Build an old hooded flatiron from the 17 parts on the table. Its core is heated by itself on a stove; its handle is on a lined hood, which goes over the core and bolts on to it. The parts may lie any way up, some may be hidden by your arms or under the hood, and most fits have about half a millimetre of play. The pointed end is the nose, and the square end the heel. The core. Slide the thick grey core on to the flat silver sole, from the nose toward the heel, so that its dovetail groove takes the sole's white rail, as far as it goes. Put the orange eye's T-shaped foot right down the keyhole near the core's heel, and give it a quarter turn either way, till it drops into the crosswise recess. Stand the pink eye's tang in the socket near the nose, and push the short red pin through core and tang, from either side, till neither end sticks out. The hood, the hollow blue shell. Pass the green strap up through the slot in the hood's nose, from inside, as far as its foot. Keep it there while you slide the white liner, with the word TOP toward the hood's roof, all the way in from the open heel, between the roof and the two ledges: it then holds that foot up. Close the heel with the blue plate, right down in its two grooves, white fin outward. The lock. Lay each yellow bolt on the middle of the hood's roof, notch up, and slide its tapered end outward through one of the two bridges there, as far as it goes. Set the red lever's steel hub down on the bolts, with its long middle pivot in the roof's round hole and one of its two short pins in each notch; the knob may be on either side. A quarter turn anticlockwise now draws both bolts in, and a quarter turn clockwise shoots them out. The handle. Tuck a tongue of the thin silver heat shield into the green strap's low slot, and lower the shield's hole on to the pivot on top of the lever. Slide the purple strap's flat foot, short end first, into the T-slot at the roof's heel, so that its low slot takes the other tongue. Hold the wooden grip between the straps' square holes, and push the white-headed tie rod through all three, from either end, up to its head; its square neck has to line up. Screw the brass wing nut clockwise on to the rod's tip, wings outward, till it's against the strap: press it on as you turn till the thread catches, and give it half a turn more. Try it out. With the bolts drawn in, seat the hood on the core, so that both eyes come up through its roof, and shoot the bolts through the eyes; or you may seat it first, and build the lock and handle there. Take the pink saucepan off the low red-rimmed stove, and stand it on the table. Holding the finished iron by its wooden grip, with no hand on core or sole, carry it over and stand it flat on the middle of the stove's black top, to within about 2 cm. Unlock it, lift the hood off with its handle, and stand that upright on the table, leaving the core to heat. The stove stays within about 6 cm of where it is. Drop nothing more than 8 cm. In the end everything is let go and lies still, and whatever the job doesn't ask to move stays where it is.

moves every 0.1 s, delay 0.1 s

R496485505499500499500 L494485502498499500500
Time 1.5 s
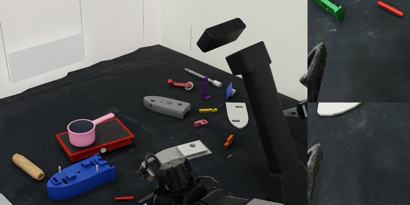C529 R611688576439546565573499568094 L494688463440549564572499569094

R492470509498500498500 L488469505496498500500
R485454515496500497500 L479452510494498500500
R482449518495500495500 L475448512492497499500
R478447522495500495500 L472447516492498499500
R477450524494501495500 L469449516492497499500
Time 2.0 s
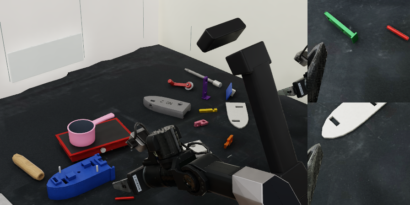C529 R606670581442551564574499568094 L486670466437553556569505572094

R474453527494501494500 L467452520492497498500
R471455529494500494500 L466454522491497498500
R469459532493500494500 L462458523490497499500
R466462532493500494500 L459460525489497499500
R460467533492498493500 L458466531489499497500
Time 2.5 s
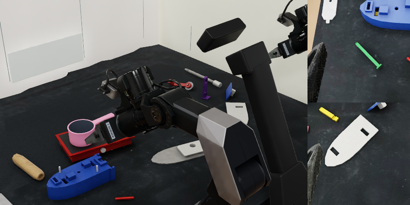C529 R593644596448562559575499567094 L468645475433561541562517576094

R460472539493501492500 L455470533488498498500
R462484537493501493500 L458481529489498498500
R468494533494501493500 L462490522491496498500
R470499523493498495500 L472496522493500497500
R476499517495499497500 L479497518494501498500
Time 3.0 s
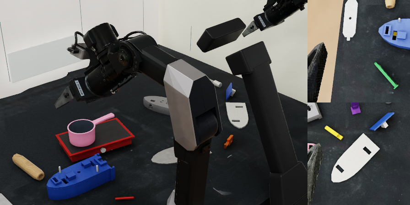C529 R579634611455572553575498566094 L451634487432568529560528575094

R486501510497499498500 L490500517497504498500
R493502503 L499502518500506498500
R498501500 L503501515501506498500
L504500513501506498500
L503500510500505498500
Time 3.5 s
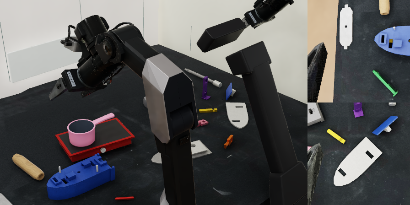C529 R575635613456574550574499567094 L449634494436570532566528570094

L503501509500504498500
L502501509500504499500
L502500508500504499500
L503500508501504499500
L502499505
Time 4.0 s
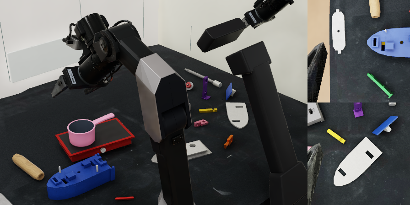C529 R575635613456574550574499567094 L450635498440572535570526567094

L502500503
L501499501
hold
hold
hold
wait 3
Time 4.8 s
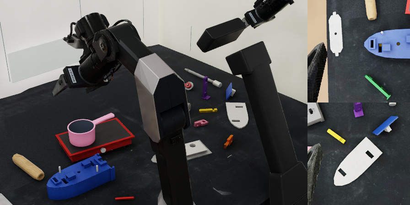C529 R575635613456574550574499567094 L451634499440571537571525566094

R495498499503500503500 L503498506505501500500
R489495497507500506500 L504495512511501501500
R486494493508499509500 L506494514515502501500
R486495491507498509500 L508493511515502502500
R489496492506499507500 L507493508513501502500
R493498494503499504500 L505496503507501501500
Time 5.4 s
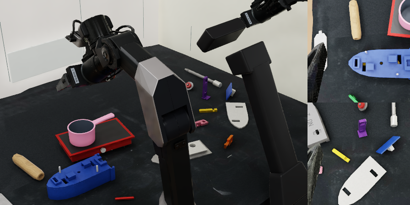C529 R569632612449561560575498566094 L452633506441561552572512568094

R494499495502498503500 L504497502506500501500
R494498498503500504500 L503496504507500501500
R493498497504500504500 L504497504507501501500
R493498496504499504500 L503496504507501501500
R493499496503499504500 L504497504507501500500
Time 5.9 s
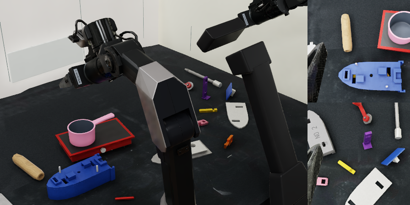C529 R566630611444554563575499567094 L453631508441555559573506568094

R495499497503500503500 L504497504507500500500
R497500498 L503498502504500500500
L502499499
L501499498
L501499498
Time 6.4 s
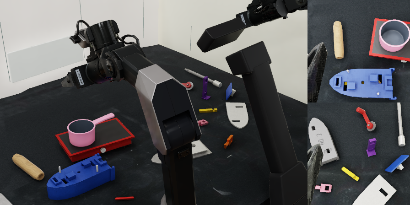C529 R564630610443551564575499567094 L454631510441551563574502568094

L500498498
L500498498
hold
hold
hold
hold
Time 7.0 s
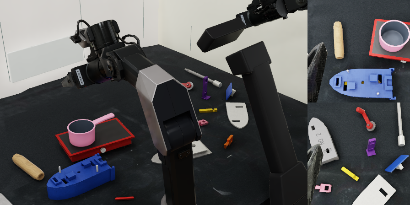C529 R564630610443551565575499567094 L454631509441551563574502568094

hold
R495501493495499501500 L502502500499500496500
R489503486490499501500 L505504500499501492500
R482503478485497502500 L507503501499501488500
R476506474483496501500 L507505502498501486500
R476506475484496501500 L507504504498502487500
R478506478486496500500 L505505504499501488500
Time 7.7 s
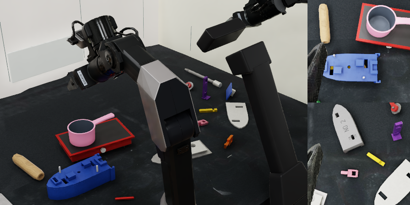C529 R559631602439561551573517566094 L458632508452561563574490567094

R483505481489497500500 L503505503499501490500
R488503489494498500500 L500504502499500495500
R490503490495498500500 L500503502499500496500
R492503491494499500500 L503503502499501494500
R492502490494499500500 L502503502499500495500
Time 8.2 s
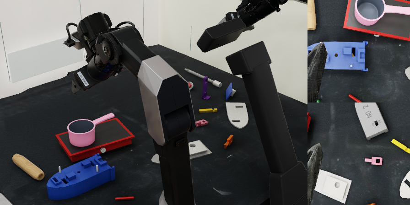C529 R553633595437567539570529565094 L461633508462568563573480566094

R492502492495499500500 L500503503499500496500
R492502492495499500500 L501503502499501496500
R493503493495499500500 L501503502499500496500
R493502492496499501500 L501503502499500496500
R495502494497499500500 L500502502500501496500
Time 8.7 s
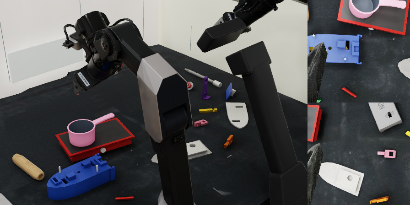C529 R550633592435569533569535563094 L462633508467571562571476566094

R497502496 L499502502
R498501499 L498502501
L499502502
L499502502
L499502502
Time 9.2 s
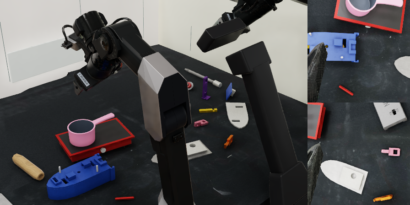C529 R550633591435569531569536563094 L462633509468572562571474566094

L499502501
hold
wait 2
R496514503503499501500
R492528507506497501500
R498527508506499499500
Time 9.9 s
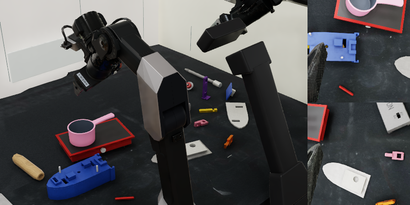C529 R547636591433567531566536565094 L462634509469572562571474566094

R500526508506499499500
R495527509507497501500
R495536509507497500500
R498526506505498499500
R498526506505498499500
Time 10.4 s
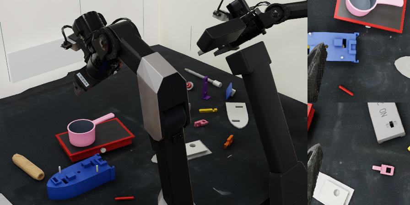C529 R544653594432565534563527573094 L462634509469572562571474566094

R494527508506497501500
R494537508507497499500
R496530505505498498500
R495531505505497498500
R492533507506496500500
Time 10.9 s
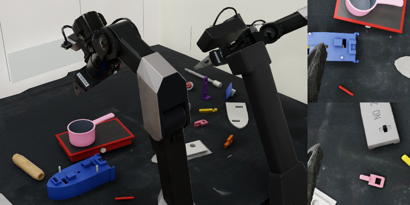C529 R540663597429560537558521578094 L462634509469572562571474566094

R492540508507497499500
R496532505504498498500
R496532504504497498500
R493533507507496499500
R492541508507496498500
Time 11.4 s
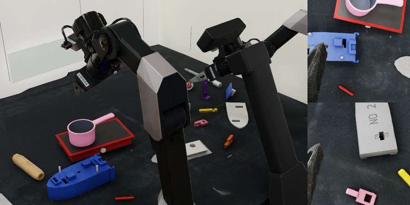C529 R536676601425554539552512584094 L462634509469572562571474566094

R496534504503498497500
R496533505503498498500
R492533507506496500500
R493540508507496498500
R496535504504497497500
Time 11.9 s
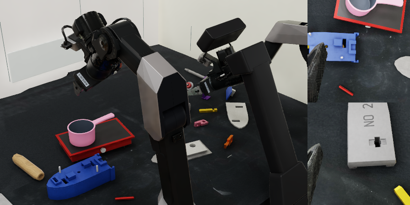C529 R532691604423550539547503588094 L462634509469572562571474566094

R493527504502499498500
R490519506
R490517506501499499500
R491513506
R493510506
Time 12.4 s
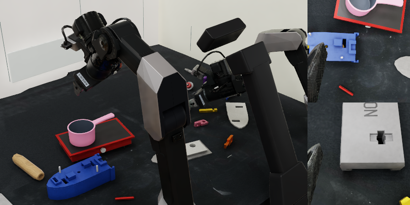C529 R528700606423551538545500589094 L462634509469572562571474566094

R494508505502500500500
R495507504
R496507504
R496506504
R496506504
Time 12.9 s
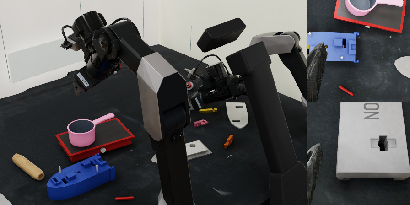C529 R525703607423550539545499590094 L462634509469572562571474566094

R498504503
R499502502
R500500502
R500499502
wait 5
R494504503
R489508505501499500500
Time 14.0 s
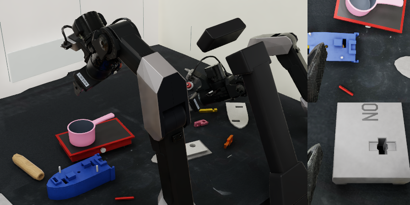C529 R524704609423550539545499589094 L462634509469572562571474566094

R488512504
R493511502
R494509501
R494507502
R494506502
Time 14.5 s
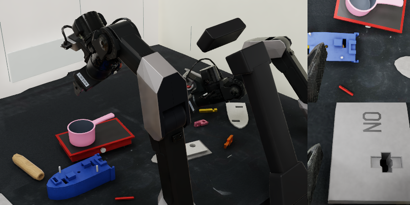C529 R520707611422549539544498590094 L462634509469572562571474566094

R495507502
R496506502
R496506502
R495506501
R497504501500500499461
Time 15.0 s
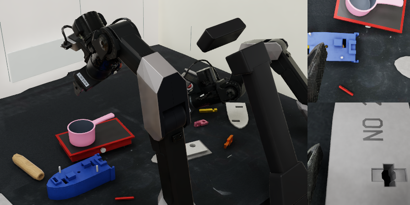C529 R517709612422549539544498590094 L462634509469572562571474566094

R499503500499500499461
R500501499499500499476
R500501499500500500484
R500501499500500500484
R501501499500500499484
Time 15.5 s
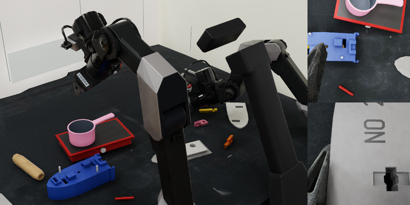C529 R516710612422549539544498590072 L462634509469572562571474566094

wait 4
R501487496499501500490 L508505507500497496495
R501472492 L516510514500494492495
R499471494 L516509513500499493500
R498470488505494504490 L519512515500498491500
R499468483510490505490 L524515517500493487500
R499470483509490505490 L524515517500497489500
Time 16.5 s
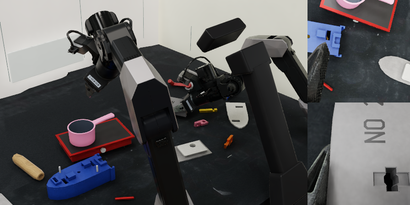C529 R519705606424553536538492592072 L470638515473575560557462573090

R499469481509491505490 L523516518500497489500
R501468478511490504490 L525515520501493487500
R500470479509491505490 L522513518500495490500
R500468480508492506490 L523515519499496490500
R501468477510490505490 L526516521500494487500
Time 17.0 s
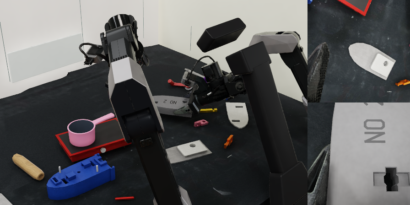C529 R521699596419550530522479595072 L481644523482579559540451578090

R500470478508491505490 L522514518500495490500
R500470479508491505490 L522515518500495490500
R502470477510490504490 L526515519500494488500
R502472478508491504490 L523514517500496490500
R501471477508491504490 L524515518500496489500
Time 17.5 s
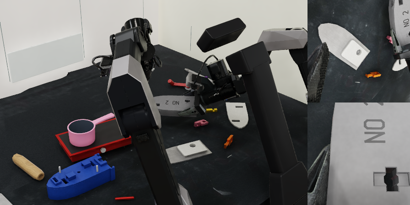C529 R522692583415549521503465594072 L493650531492581558520444580090

R502470476509490504490 L527516520500493487500
R501472478507491505490 L523514517500495490500
R502471479507491505490 L525516518500496490500
R502470476509490504490 L527515519500494487500
R501472478507491505490 L523514516500495490500
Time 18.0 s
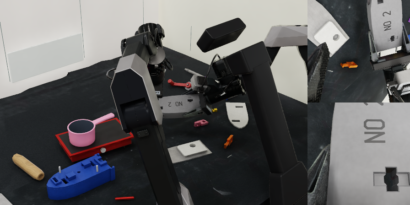C529 R524686571414549513486452586072 L504656540502581559497441581090

R501470478507492505490 L523515517500495490500
R502472479508491504490 L524514517500494488500
R500471478506491505490 L523514516500496490500
R497475491502496506490 L517515514500498494500
R496480499500500506490 L511514511500499496500
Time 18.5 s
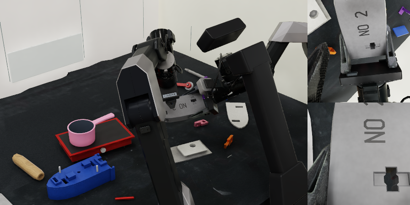C529 R526680561413549506473443578072 L513662547510579560481442579090

R496485502500501506490 L507512509
R496486502499501506490 L506510507499499498500
R496487501499500505490 L504509506
R497488501499500504490 L504508506
R497489502500501504490 L503507505500499499500
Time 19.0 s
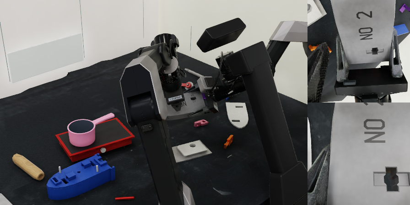C529 R525678561412547506474442578072 L517666551512579560477443579090

R498492501500500503490 L504507505
R499496500 L503507505500499499500
L503506503
L502504501
hold
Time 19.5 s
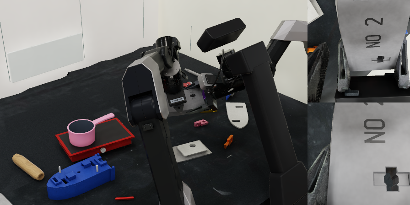C529 R525676561411544506476442578072 L518669553512578561475443578090

hold
hold
L501506506499501499500
L502512510499501498500
L502514512498501499500
L502509507
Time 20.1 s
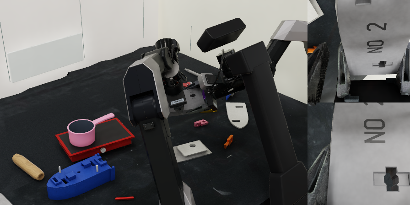C529 R525676561411544506476442578072 L519671555514579560475445579090

L501506506
L501506505
L501506506
L501507505
L501507504
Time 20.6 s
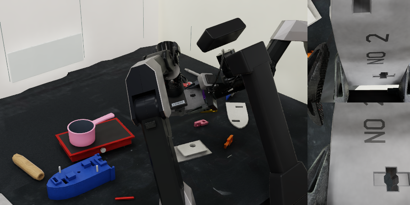C529 R525676561411544506476442578072 L520675558514579559475445580090

L501507503
L501506503
L500504502500501499466
L500502501500501499466
L500501500500500500479
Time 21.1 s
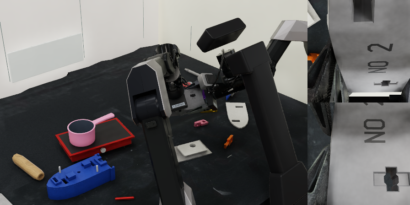C529 R525676561411544506476442578072 L520677559516579559475445580072

L500501500500500501484
L500501500500500501484
L500501500500500500484
hold
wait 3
R500499500500500500515
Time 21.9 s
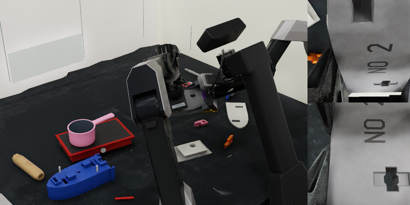C529 R525676561411545506476442578072 L520677559516579559475445580072

R500500500500500500515
R500501501500501500512
R501505501 L500497500
R501505500 L499497500
R501505500 L499497500
